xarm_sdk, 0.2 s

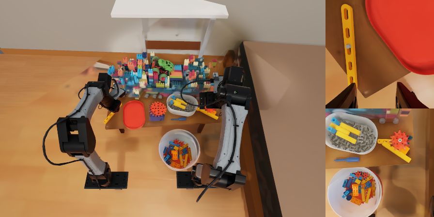R 274 -272 609, 47 0 -88, 1 -100 1, 98. L 356 211 415, 17 -6 -98, -50 -87 -3, 38. Camera -122 -49 1233, 50 -1 -86, -1 -100 0
right.set_servo_cartesian([274.4, -272.2, 609.1, 179.6, -28.4, 1.0])
right.set_gripper_position(850)
left.set_servo_cartesian([356.5, 211.4, 414.7, -178.3, -10.3, -30.1])
left.set_gripper_position(331)

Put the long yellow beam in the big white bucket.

right.set_servo_cartesian([274.6, -272.1, 609.3, 179.6, -28.4, 1.0])
left.set_servo_cartesian([367.2, 234.3, 407.5, -180.0, -11.3, -31.4])
